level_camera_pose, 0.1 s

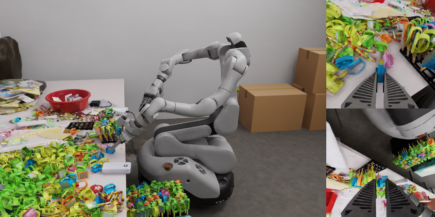R -135 675 1814, -46 64 -61, 80 0 -60, 26. L -287 797 1524, -64 73 23, 33 -1 94, 17. Base. Camera 829, 0 34 94, 100 0 0
R466669704454564439580500440026 L428699631436573523533499594017 B500500500

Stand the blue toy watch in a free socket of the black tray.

L428699631436573523534500594012
